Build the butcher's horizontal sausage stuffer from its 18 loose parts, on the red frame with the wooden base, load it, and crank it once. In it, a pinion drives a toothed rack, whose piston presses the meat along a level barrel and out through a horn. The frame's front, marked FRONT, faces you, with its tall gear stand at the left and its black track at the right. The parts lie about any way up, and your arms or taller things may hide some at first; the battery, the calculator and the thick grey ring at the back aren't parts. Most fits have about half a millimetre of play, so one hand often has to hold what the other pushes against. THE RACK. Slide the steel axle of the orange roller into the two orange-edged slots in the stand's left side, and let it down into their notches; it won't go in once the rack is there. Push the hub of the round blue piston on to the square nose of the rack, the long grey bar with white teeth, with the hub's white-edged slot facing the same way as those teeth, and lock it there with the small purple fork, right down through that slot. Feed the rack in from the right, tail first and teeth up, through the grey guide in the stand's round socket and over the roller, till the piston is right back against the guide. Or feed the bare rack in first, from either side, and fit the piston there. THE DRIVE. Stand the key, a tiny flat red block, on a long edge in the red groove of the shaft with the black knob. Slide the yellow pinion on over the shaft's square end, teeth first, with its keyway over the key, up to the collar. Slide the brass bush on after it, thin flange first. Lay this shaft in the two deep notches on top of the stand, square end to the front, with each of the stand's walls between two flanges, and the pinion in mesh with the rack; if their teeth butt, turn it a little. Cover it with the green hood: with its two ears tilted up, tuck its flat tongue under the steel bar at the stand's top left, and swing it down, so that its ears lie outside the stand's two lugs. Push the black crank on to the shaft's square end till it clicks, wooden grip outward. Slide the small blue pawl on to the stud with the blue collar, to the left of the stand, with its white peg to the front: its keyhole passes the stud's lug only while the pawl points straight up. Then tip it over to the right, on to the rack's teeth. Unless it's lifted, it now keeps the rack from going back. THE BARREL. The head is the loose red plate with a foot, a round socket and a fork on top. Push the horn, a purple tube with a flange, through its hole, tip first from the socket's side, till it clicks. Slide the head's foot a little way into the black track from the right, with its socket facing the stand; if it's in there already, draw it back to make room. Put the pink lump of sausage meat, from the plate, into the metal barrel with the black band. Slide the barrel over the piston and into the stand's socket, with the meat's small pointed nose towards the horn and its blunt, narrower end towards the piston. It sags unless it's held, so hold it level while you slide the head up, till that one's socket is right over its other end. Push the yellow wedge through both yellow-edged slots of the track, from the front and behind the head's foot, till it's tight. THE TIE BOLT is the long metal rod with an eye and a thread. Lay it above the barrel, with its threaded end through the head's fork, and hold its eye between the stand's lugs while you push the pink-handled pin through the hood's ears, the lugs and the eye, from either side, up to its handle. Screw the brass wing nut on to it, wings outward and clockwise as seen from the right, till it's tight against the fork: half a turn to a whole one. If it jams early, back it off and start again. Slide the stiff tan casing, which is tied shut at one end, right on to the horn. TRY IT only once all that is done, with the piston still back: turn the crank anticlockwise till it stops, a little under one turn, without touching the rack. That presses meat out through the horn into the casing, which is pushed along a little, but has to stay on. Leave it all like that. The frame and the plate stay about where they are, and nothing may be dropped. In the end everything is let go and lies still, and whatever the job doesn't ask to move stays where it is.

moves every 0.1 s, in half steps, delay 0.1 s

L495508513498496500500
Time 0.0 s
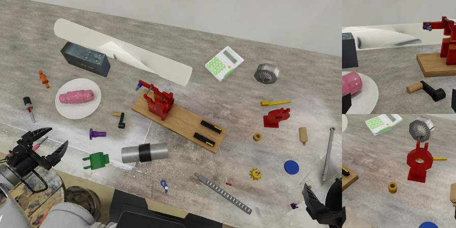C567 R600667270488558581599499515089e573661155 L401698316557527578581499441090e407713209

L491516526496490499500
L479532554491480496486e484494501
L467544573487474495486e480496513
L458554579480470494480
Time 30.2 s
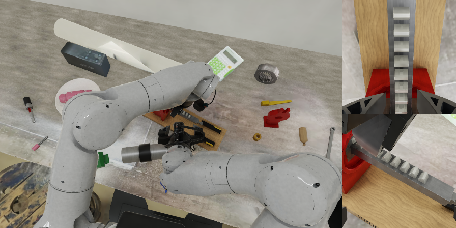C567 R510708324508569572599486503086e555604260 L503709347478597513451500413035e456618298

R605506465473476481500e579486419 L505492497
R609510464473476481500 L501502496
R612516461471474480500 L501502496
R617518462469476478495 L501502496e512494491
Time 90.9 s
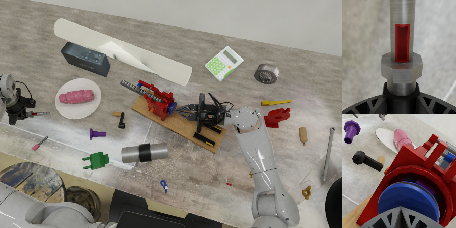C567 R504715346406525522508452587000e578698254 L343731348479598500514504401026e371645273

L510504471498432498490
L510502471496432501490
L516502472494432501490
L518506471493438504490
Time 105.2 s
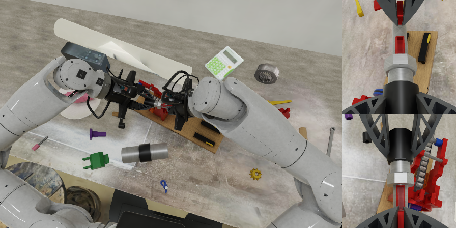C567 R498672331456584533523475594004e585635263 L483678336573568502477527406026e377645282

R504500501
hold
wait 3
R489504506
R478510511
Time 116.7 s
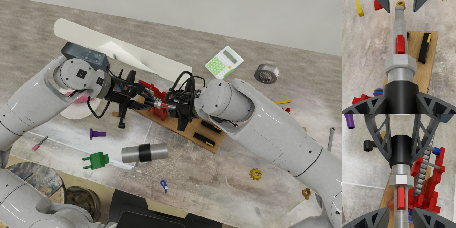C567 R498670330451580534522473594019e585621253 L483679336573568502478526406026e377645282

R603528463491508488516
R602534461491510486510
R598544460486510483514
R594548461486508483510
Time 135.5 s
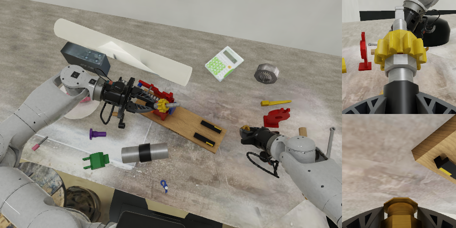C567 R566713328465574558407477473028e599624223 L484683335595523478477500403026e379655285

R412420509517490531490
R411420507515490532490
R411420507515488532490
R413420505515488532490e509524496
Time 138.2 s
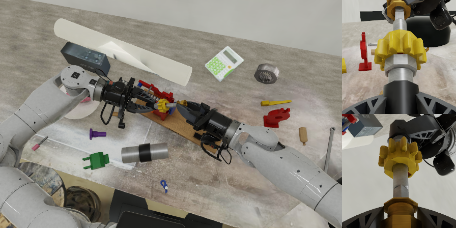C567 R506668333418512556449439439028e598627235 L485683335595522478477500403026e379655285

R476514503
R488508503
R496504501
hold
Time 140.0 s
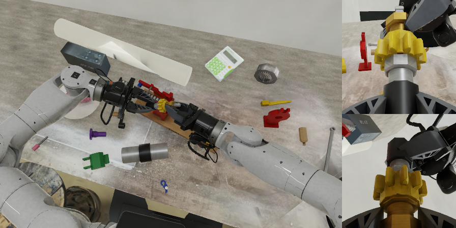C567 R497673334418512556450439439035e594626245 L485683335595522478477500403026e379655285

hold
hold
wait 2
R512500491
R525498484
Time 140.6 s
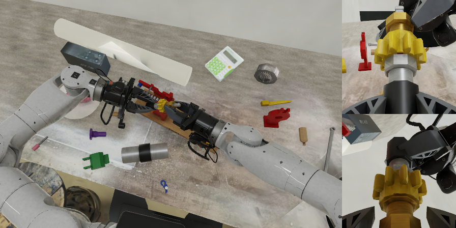C567 R497673334418512556450439439043e594626245 L485683335595522478477500403026e379655285

R537486482504498499500
R543476482508498498500
R545448511521500495500 L515498501507504494490
R543422536535498490500 L527498502514506489490
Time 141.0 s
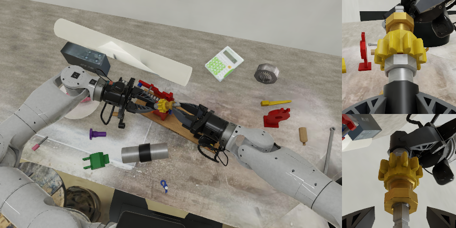C567 R504669332417511555449443436043e597627237 L485683335595522477477501403026e379656286

R549406545546496486500 L551498501526512478490
R554404539552494485500 L568496502536516468490
R559420518558492483495 L573498496539518463490
R561436499561490480495e513518483 L567500498537516463490
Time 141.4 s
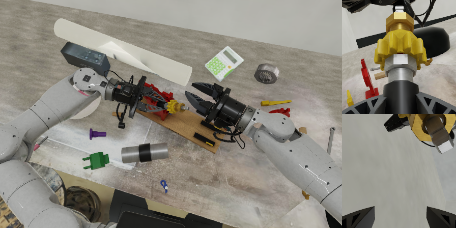C567 R514652338415501553448473419042e598626234 L496682335595509472470527408026e386659292

R560474473560488477495 L549500500525512474490
R555500453560488477500 L533500501517508484490e535534519
R542544440550488477500 L515500503508504492490e516524507
R531572436542488478500 L505500503
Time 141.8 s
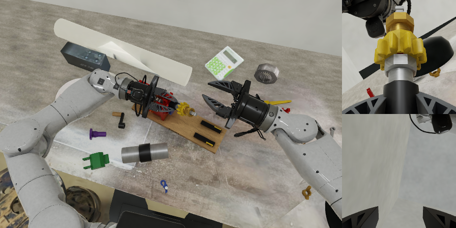C567 R524648331410494543456521412037e601631230 L504682335593499464469548418026e394665298

R518586443531488483500
R510586453521490485500
R506564470512494489500
R502542481507498494500e510532490
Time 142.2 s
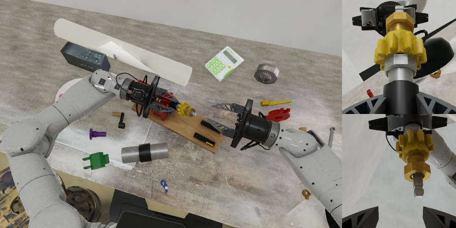C567 R528662321406497535467544417037e603636227 L505682335593498464469548418026e395666298

R500520492e508526490
hold
hold
hold
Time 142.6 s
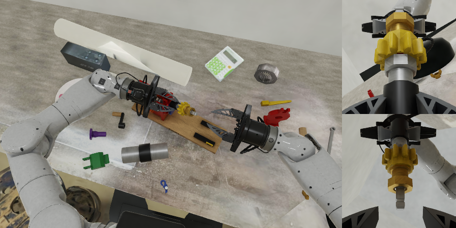C567 R528668319406498534469548418037e604640226 L505682335593498464469548418026e395666298

hold
R486500503500500500493
R473500508500500500493
R455500512498498498485
R448498515498498498488
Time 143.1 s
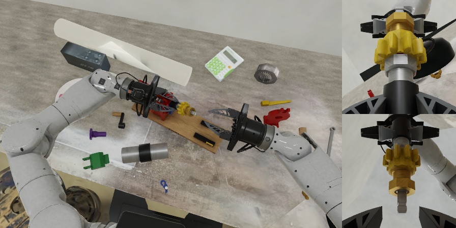C567 R525667320406498535468548418028e603639228 L505682335593498464470548418026e395666298

R454500512500498500494e495504526
R463502508e498512519
R471498508
R471498506
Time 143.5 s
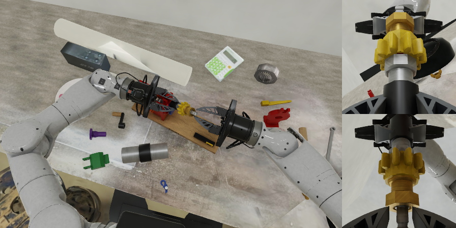C567 R517667323406498535468547418020e602639233 L505682335593498464470548418026e395666298

R482502502500498498480
R494502499500498498480
R500502500500500500491
R500502500500500500491
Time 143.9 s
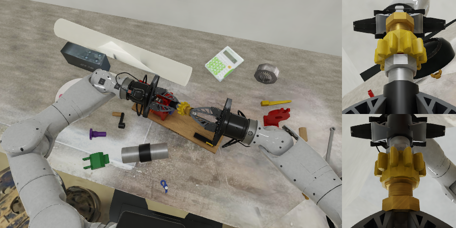C567 R514667324406498534469547418009e602638235 L504682335593498464470548418026e395666298

R500502500500500500491
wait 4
L500500500500500500522
L500500500500500500522
L500500500500500500519
hold
hold
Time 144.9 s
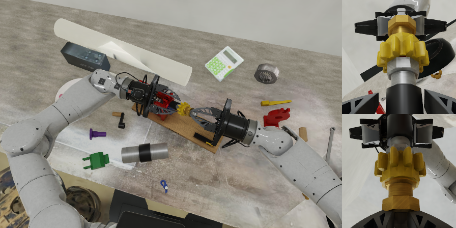C567 R514668324406498534469547417009e602638235 L505681335593498464470548418047e394666298

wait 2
L488502503
L477502507
L453502520
L437504528
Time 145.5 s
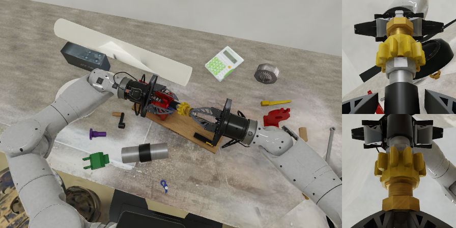C567 R514668324406498534469547417009e602638235 L501681336593498464469548418047e394666298

L444504526
L461504519
L481504508e494512493
L493504504e497512495
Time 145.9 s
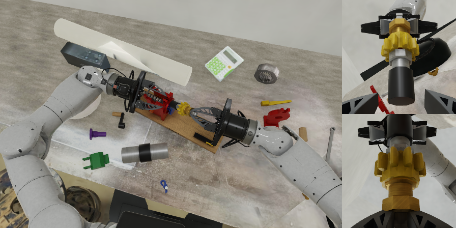C567 R514668324406498534469547418009e602638235 L492681340593498464469548418047e392666297

L496504501
L496504501
hold
hold
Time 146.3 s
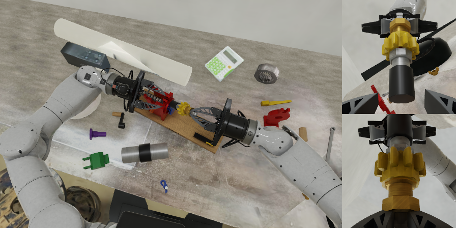C567 R514667324406498534469547418009e602638235 L492682340593498464470548418047e391667296

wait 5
R487496505503508493491 L492490502506492501506
R476494511505516487491 L484478503513484503505
R456492514513524477491 L465466510528472506516
R443496521519530467491 L452462515539464510514
R431500521524530460491 L444478516545464511520
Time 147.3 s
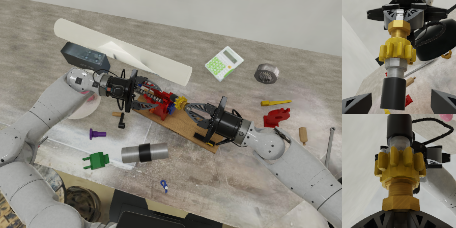C567 R508667329413508549464557427009e601634234 L488678342598506480480558421061e383663289

R427508524525528456491 L447496520547466508514
R426522526528526451491 L451516519542470507517
R424534529532524448491 L454530516536476506511
R426552528532522448491 L460544513532480505509
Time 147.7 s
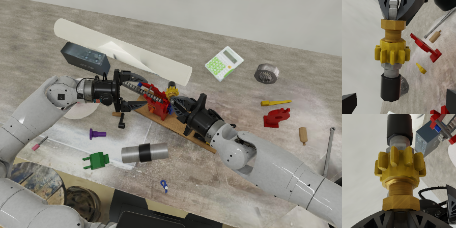C567 R496670337434522572472581449009e593624242 L477679347599514507493580441084e372659275

R428564526530520448491 L464552514530482506500
R438576526526518451491 L468560511528486504500
R442580525527518453491 L467564509527486502500
R452588525526518458491 L467572509525486503500
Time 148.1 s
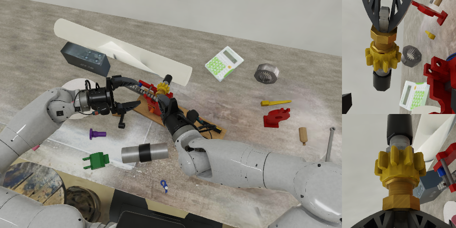C567 R485682344458524587498596472009e573619264 L470688351596513523497592461089e369659269

R453590518524516462491 L469576507523488503500
R468572513517512474491 L475562506517490502500
R475552506511508483491e426530537 L482548502511494502500
R491522504507504492491e450502515 L494524499
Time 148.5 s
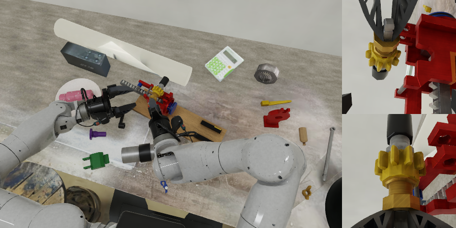C567 R479697348474518595518597486009e555630280 L464701353594510533498597477089e368660267

R492508500 L500510498
hold
hold
hold
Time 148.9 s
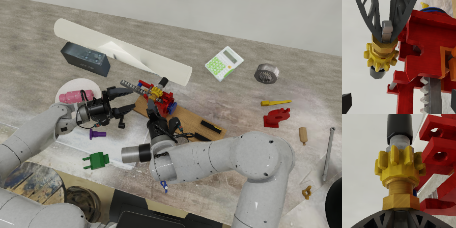C567 R478699349475517595520597488009e550630281 L463703353593510534497597478089e368660267

hold
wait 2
R498506500497500495491
R498514498494498491491
R498516498496498491491
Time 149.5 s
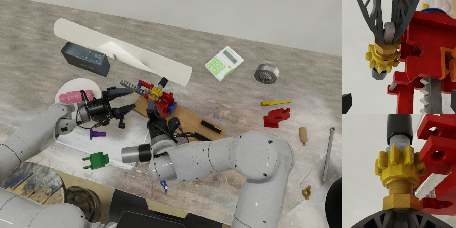C567 R477700349475519595523596486009e548629281 L463703353593510534497597478089e368660267

R498516498496498491491e447462491
R498510500497500495491e453464492
hold
hold
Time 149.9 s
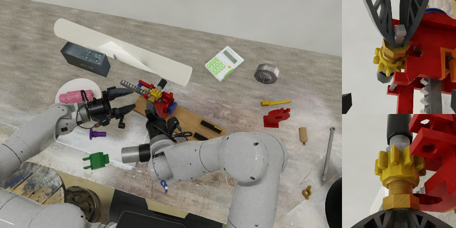C567 R477702349475523594527595484009e542624280 L463703353594510534497597478089e368660267

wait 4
Re480484494
Re480484494
R500506498
R502516500
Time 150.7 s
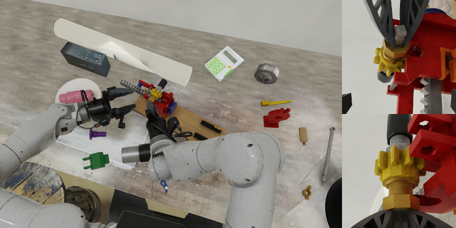C567 R477702349475523594527595484009e539623280 L463703353594510534497597478089e368660267

R502524498
R500524498e472502502
R500516498e473496498
R500504500
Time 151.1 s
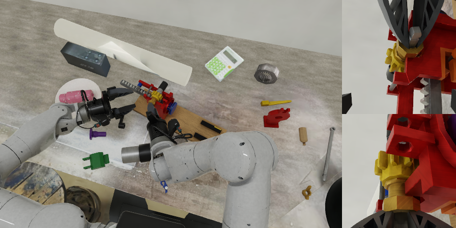C567 R477706348476523594527595484009e537625281 L463703353594510534497597478089e368660267

hold
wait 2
R500508500
R500516500500500498491
R502516500
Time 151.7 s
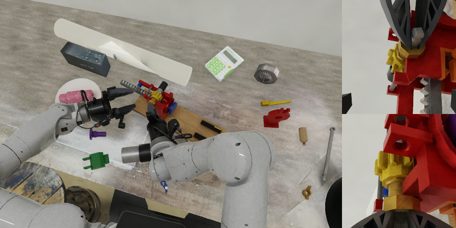C567 R477707348475522594527595485009e535625281 L463703353594510534497597478089e368660267

R502508500
hold
hold
hold
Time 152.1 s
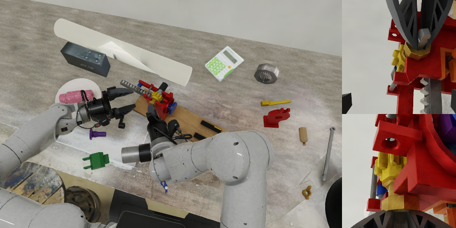C567 R477708348476523594528595484009e535625281 L463703353594510534497597478089e368660267

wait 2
R500500502500500500516 L504506489490498502500
R500500500500500500516 L506512478483496506500
R504498483500500500513 L497520460468492511500
R509494465 L488528445456486514500
R509494457e498478490 L469528433450484515500
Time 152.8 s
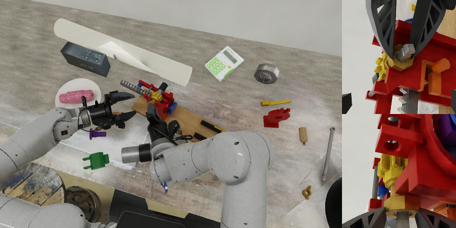C567 R478708347476522594528595485024e535625281 L464707347591522535494591459089e366657262

R509492457e493476487 L454532428446482516500
R502496471 L436530430447478518494
R499502488 L427528428446478516494
L417524430450476515495
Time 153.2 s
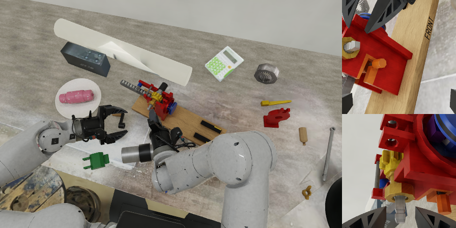C567 R480706341476522594528595485025e535622280 L454714332582546533492567426086e363649248

L412526433452476517500e506440435
L410526434455474518500e512436442
Re491492496 L407532430455474520500
Re489490496 L409526430457474520500
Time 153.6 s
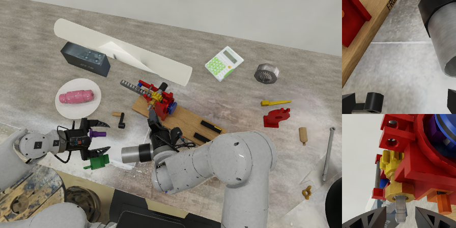C567 R480706341476522594528595485025e535622280 L437720318570566527501537407084e364639235

L409520432457472520500
L420518434461472519500
L427516436465474520500
L448510450475480516500e521458483
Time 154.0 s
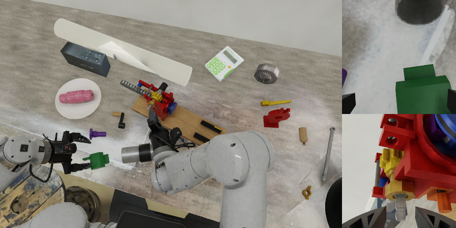C567 R479706340476523594528595485025e533622279 L421724306557580519515512402084e368631227

L466506466484486512500e516466490
L484504481491494506500
L494500493
hold
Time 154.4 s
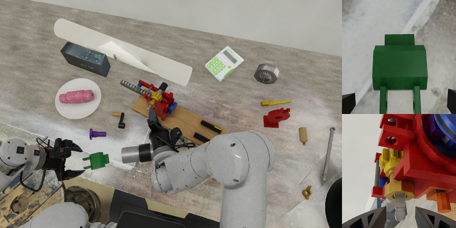C567 R479706340476523594528595484025e533622279 L414726299549586513525501403084e370626224

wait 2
L506514501
L515528505
L528546504498500502500
L534556505
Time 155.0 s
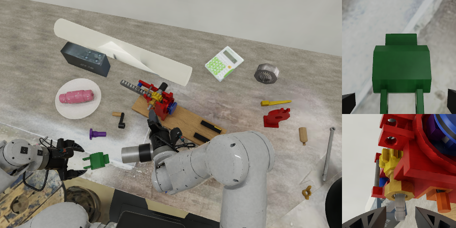C567 R479706340476523594528595484025e533622279 L415728299548586514525501403084e370626226

L533550503
L527540502498502500500
L515522501498500502460
L506508499498500500460
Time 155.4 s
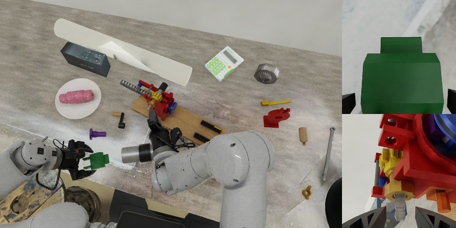C567 R479706340476523594528595484025e533622279 L421738301547587513525501403077e367631233

L502502500500500500460
L500502500500500500460
L500500500500500500460
L500500498500500500460
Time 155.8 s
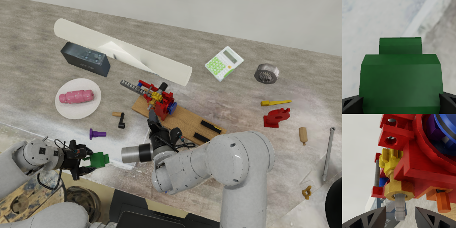C567 R479706340476523594528595484025e534622279 L421739301547587513525501403060e366632234

L500502498
L502502498
L502500500
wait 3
R505496493498500511500 L500482500
R507492486497498523500 L500464500
R515488474493498542506 L493446524510504510490
R521486467490498557506 L486438546520506518490
